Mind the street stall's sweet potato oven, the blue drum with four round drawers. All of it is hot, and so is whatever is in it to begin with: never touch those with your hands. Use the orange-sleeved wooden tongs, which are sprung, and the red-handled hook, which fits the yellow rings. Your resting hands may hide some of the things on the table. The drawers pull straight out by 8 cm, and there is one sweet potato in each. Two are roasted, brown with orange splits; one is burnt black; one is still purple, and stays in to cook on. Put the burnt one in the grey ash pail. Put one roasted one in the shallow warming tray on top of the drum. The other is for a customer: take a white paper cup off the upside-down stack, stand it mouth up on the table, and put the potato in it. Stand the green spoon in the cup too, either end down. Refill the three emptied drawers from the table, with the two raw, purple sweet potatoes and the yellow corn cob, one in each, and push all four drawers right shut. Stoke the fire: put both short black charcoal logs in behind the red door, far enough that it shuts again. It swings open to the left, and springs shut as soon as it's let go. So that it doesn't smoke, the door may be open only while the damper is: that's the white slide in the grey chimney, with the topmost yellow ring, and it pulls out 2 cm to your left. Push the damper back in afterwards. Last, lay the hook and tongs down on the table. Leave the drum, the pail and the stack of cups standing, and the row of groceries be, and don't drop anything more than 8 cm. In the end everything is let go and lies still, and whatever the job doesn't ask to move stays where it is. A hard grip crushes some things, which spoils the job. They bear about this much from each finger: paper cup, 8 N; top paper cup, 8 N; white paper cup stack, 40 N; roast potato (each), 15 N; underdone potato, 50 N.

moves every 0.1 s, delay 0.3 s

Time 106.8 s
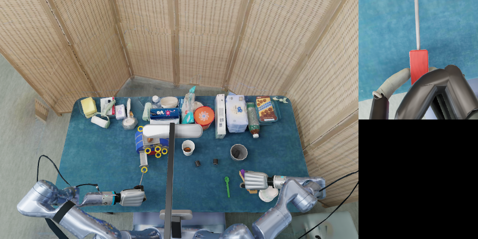C563 R583797317502600502400502497040e600707287 L444792306498596528597509477023e387689286

R499500501501500501489
R499500501501500500491
R499500500500500500491
R500500501500500500491
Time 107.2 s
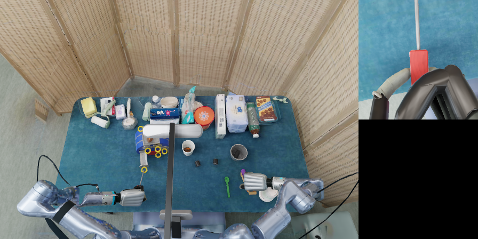C563 R584799317502600503400502498035e601710287 L444792306498596528597509477023e387689286

R500490501
R498480499
R501474501
R502475500
